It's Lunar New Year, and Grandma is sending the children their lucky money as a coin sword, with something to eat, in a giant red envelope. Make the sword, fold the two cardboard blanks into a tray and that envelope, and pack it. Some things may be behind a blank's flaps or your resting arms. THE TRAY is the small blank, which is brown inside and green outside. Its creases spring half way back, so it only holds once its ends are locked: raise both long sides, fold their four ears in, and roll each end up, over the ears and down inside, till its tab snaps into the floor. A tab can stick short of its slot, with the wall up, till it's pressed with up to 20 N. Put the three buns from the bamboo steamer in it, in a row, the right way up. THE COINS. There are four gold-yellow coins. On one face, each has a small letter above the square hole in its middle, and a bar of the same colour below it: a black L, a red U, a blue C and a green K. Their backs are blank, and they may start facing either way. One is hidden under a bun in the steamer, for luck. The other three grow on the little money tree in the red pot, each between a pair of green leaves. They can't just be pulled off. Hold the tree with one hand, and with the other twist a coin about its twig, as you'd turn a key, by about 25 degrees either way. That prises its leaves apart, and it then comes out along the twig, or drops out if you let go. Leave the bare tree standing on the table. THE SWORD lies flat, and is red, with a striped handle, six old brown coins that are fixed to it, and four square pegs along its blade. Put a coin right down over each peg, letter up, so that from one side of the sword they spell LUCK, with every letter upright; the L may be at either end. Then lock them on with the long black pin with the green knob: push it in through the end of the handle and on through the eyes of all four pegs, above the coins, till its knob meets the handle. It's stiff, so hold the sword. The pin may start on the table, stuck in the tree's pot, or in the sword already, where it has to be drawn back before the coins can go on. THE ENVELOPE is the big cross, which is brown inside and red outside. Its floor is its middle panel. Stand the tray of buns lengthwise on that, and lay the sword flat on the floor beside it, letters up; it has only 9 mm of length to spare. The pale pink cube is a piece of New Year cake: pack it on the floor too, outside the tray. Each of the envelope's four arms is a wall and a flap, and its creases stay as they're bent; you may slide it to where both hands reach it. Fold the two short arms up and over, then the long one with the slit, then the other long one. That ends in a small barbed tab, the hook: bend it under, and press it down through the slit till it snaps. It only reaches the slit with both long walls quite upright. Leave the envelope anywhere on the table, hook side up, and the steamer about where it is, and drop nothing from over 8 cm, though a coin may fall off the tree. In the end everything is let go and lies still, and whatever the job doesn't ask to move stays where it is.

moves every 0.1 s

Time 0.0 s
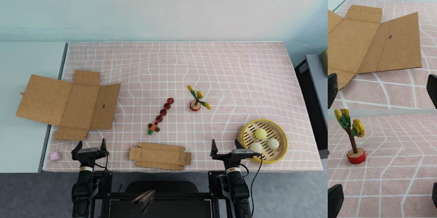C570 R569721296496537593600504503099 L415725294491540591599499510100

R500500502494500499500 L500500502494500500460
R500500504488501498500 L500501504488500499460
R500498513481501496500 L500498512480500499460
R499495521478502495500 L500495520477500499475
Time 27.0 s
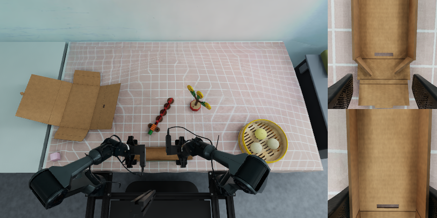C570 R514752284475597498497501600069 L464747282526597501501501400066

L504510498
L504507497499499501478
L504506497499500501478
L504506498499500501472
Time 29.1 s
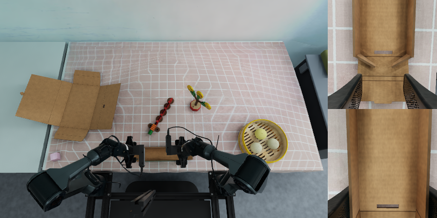C570 R514752284475597498497501600069 L464745282527596501501501400045

L499491499500500498500
L499493499
L499497499
hold
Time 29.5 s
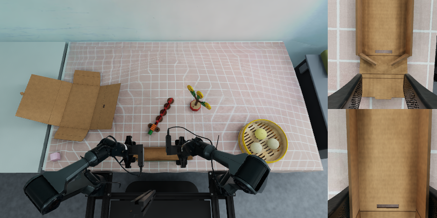C570 R514752284475597498497501600069 L463743282529596501502501400045

hold
hold
L488500498499500498464
L476501498499500496464
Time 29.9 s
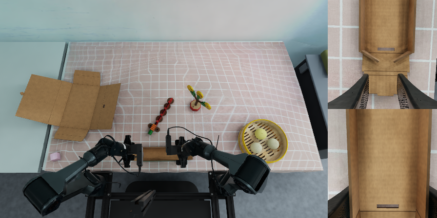C570 R514752284475597498497501600069 L461742283530595502502502400022

L468504496499501495479
L466505493498501495500
L477514493498502496500
L489524494498502498500
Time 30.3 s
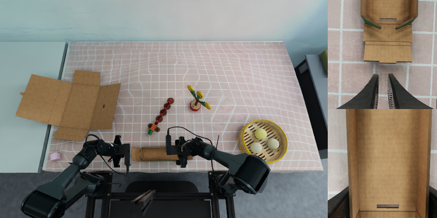C570 R514752284475597498497501600069 L451744282534594502501501400010

L497526495
L499525499
L504517501500498499500
L509511500500498498500
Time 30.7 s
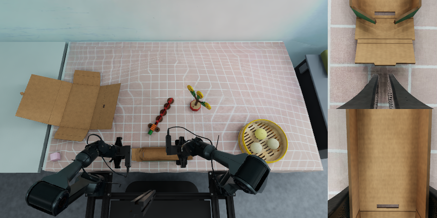C570 R514752284475597498497501600069 L452750282536593502501501400010

L514507499499499497500
L518506498
L520504497499499498500
L521503499499499498500
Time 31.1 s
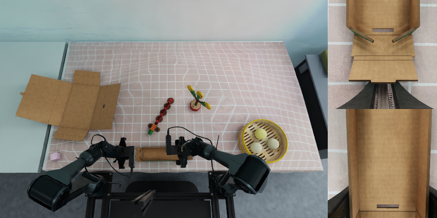C570 R514752284475597498497501600069 L456751282538592501500501400010

L518499500
L516497501
L514495501499498502500
L512495501499499504500
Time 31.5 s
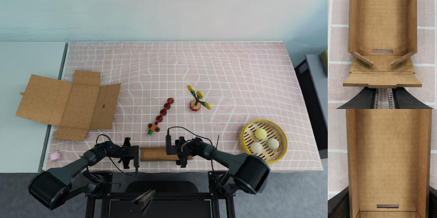C570 R514752284475597498497501600069 L463749281540592501501500400010

L512497501500499506500
L514497501500499506500
L510492501500499505500
L504487501499499503500
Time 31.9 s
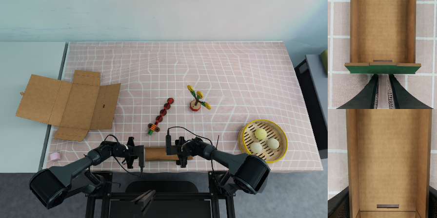C570 R514752284475597498497501600069 L466747282534594501501501400010

L502485500
L502484499
L506489499
L509494498
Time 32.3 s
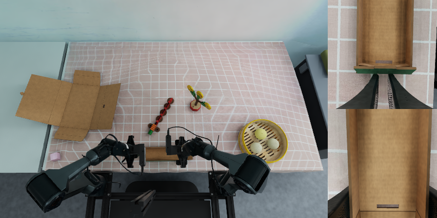C570 R514752284475597498497501600069 L467743282533594501502500400010

L513498498
L515500499
L516504500
L516507500
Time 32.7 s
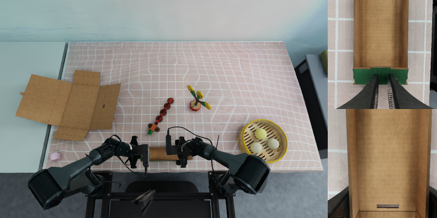C570 R514752284475597498497501600069 L471742281534594500501499400010

L515511501
L514514502
L510518502
L507520502
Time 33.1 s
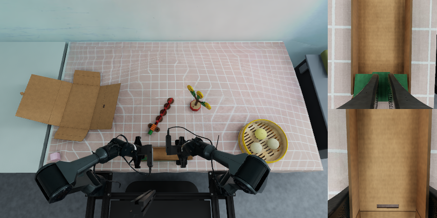C570 R514752284475597498497501600069 L475746282533594500501499400010

L504518501
L501515499
L499494497
L498475496
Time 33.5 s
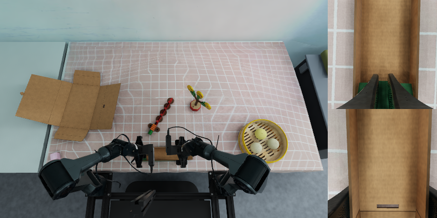C570 R514752284475597498497501600069 L476748283535594501502500400010

L497473497496490501500
L497479497493481501500
L495487497487467501500
L494489497484458501500
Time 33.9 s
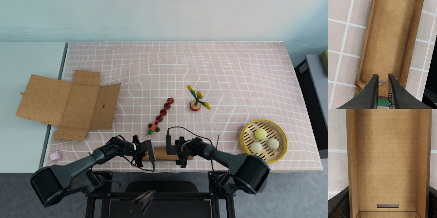C570 R514752284475597498497501600069 L475739282533594501526492404010

L492492498483453501500
L490495498482451501500
L488498499482450500500
L488499500482450500500
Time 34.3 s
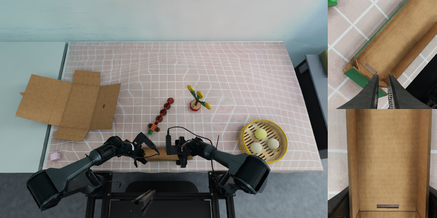C570 R514752284475597498497501600069 L472737281532595500572476435010

L486501500482450501531
L484503498482450501531
L484504497484457501517
L484505497486463501500
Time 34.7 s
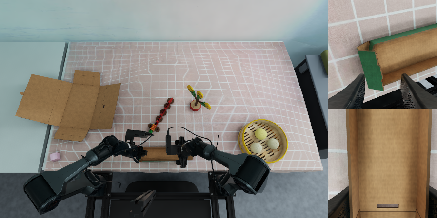C570 R514752284475597498497501600069 L468737281532595500594469486040

L491513498491478495511
L497521498495489489511
L504525499499497486509
L507524502502499486505
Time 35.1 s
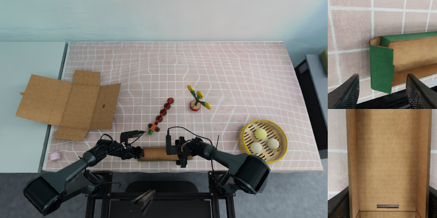C570 R514752284475597498497501600069 L467742280542591498591458501053

L513514504502499488500
L518504504501499489500
L520497503501499489500
L519496502500499489500
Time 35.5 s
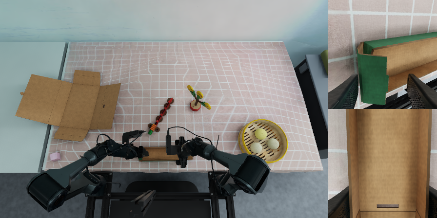C570 R514752284475597498497501600069 L473743281555584500584445501054

L513499501500499493500
L507501501500499497500
L502503501
L500504500
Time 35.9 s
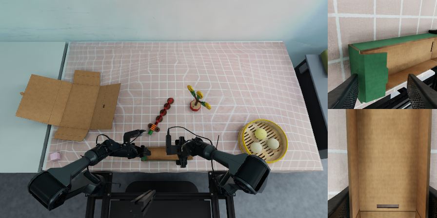C570 R514752284475597498498501600069 L475742281559581501581441501054

L500504499
L500504499
L500504499
L500504499
L500504499
L500504500
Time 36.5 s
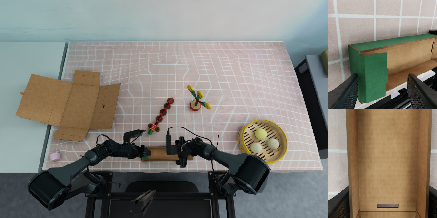C570 R514752284475597498498501600069 L475742282559581501581441501054

L500503499
L500502499
hold
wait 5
L496501499499500498500
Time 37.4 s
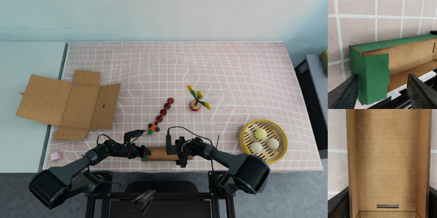C570 R514752284475597498498501600069 L475743282558581501581442501054

L493501499499500496500
L492503498499501496488
L492503498499501497488
L495502498499501501481
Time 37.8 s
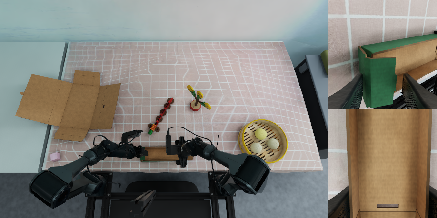C570 R514752284475597498497501600069 L473744282560580501580440501044

L497501498499500504486
L499501499499500511488
L500501499499500516492
L501501500505499519495
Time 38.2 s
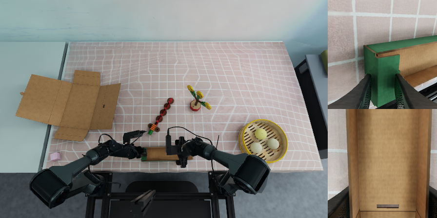C570 R514752284475597498497501600069 L472745281549587500587451502025

L501501501510499520500
L500501503514497521500
L500501504516496520500
L499504506516495520500
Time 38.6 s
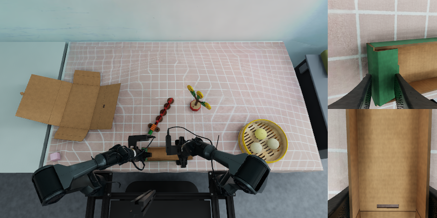C570 R514752284475597498497501600069 L473747280528595512596472497025

L498507506516494520500
L497509507511494518500
L496510507507494516500
L495506506504496511500
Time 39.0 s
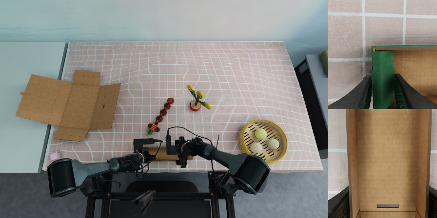C570 R514752284475597498497501600069 L473750280508597523600491500025

L494503505502497507500
L493500505502498505488
L493499505502499505488
L495498505502499503482
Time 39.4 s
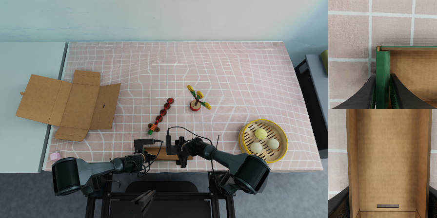C570 R514752284475597498497501600069 L471752280503597523600497501011

L497498505502499502486
L499498504502500501493
L500497505502500500493
L500497505502500500493
L500497505
L500497505
L500497505
L500497505
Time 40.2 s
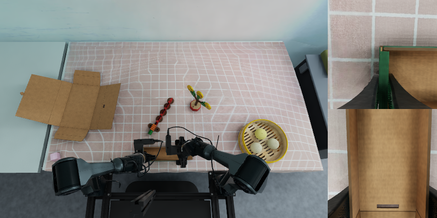C570 R514752284475597498497501600069 L471752280502597524600498502009

L500498504
L500498504
L500498503
L500498502
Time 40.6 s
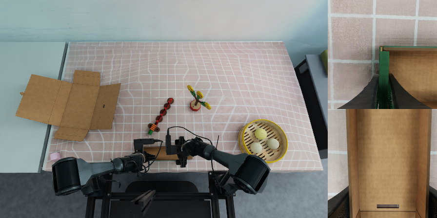C570 R514752284475597499497500600069 L470751281501597524600498502009

L500498502
L501498502
L501498502
L501498502
L500498502
L500498502
L500498502
L500498502
L500498502
L500498502
L501499501
L501499501
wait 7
R501500499500500500515
R501500499500500500515
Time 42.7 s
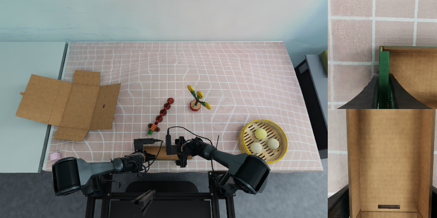C570 R514752284475597499497501600074 L470751281501597525600498501009

R500500500500500500509
R499500502 L498501498
R499500502 L498501498
R499499502 L498501498
R512497503 L498501498
R524494504 L498501498
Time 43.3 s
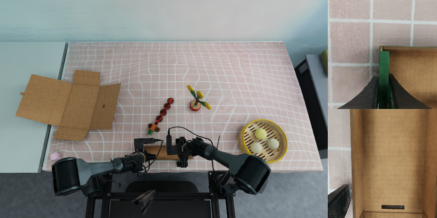C570 R516752283475597497498502600083 L471751282502597526600498501009

R532491504 L498501498
R531488505 L498501498
R518491505503499501500 L498502498
R507494504503499501500 L498502498
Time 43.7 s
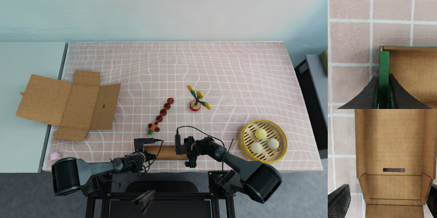C570 R525750283476597496498504600083 L471751282502597526600498501009

R499497505503499501480 L498501498
R496498505503500501480 L499501498
R494498504503499501470 L498502498
R493499504503500501479 L498501498499496500493
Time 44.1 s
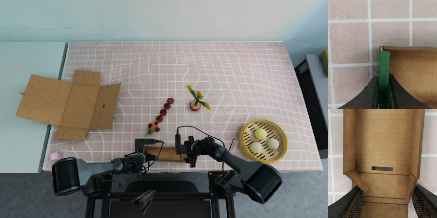C570 R525750284475597497498502600049 L471751281502597526600500496009

R493499503502499501472 L499501499499495499493
R494499503502499501481 L500501499499494498493
R495499502501499501485 L501501500499493497493
R496499503501499501493 L502501500499495498493
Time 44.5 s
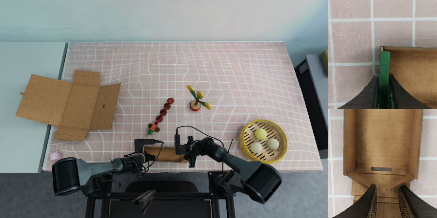C570 R524750284475597498498502600022 L470751281501597526600500497009

R496499503 L502501500499496498493
R496499504 L502500500499496498493
R496498504 L502500500499496498493
R496498504 L502501500499496498493
R496498504 L502501500499496498493
R496498504 L502500500499496498493
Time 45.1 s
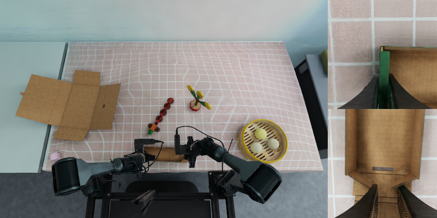C570 R524750283475597497498502600020 L470751281501597526600500497009

R502497504502500501525 L502500500499496498493
R508497504502500501525 L502500500499496498493
R509485503501499502513 L502501500499495498493
R507474500501499504500 L503500500499494497493
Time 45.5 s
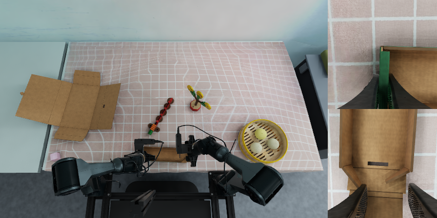C570 R525748285475597498497501600045 L470751281500597525600500497009

R504478499500500504500 L503500500500496498493
R501486502501500503500 L503500500
R500493504 L502501499
R499495506503500502500
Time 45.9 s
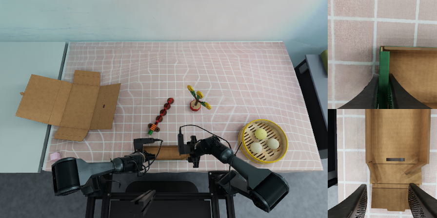C570 R527744283473596495496504600045 L470751281501597525600498503009

R498495507504501502500
R498496507504501501500
R498496507504501501500
R498496507503501501500
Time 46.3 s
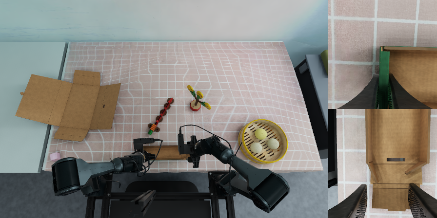C570 R527744283473596495497504600045 L470751281501597525600498503009

R498496506503501501500
R499496506503500501500
R499497506503501501500
R499497506504500501500
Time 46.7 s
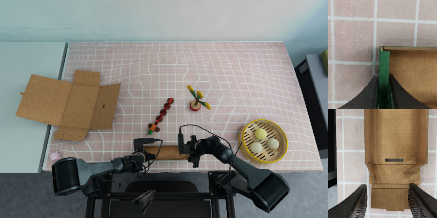C570 R526744283473596495497504600045 L470751281501597525600499502009

R499497506503501501500
R499497506503501501500
R499497506503501501500
R499497506503500501500
R499497506503500501500
R499497506503500501500
R499497506503500501500
R499497506503500501500
R499497506503500501500
R499497506503501501500
R499497505503501501500
R499497504
R500498503
R500498503
R500498503
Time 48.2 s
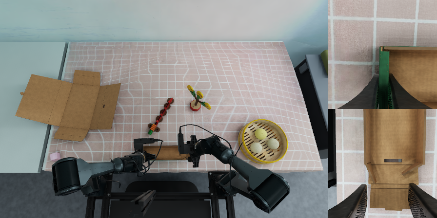C570 R526743283472596496497503600045 L470751281501597525600499502009

R498501505502500500529
R497503507502500499529
R496506507502501498515
R496510506
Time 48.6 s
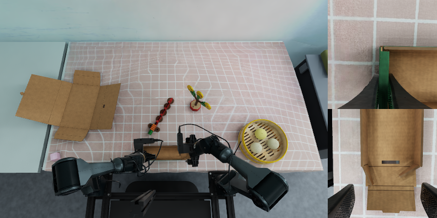C570 R526744284473596497496502600073 L470751281501597525600499502009

R496512505
R496514504501501498500
R496511501501500498490
R496507500500501499490
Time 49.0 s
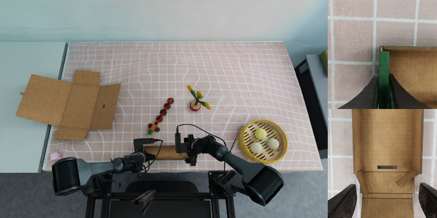C570 R524747285474597498496501600067 L470751281501597525600499502009

R497504500500501499475
R497504500500501499479
R497503501501501500472
R497502503501501500481
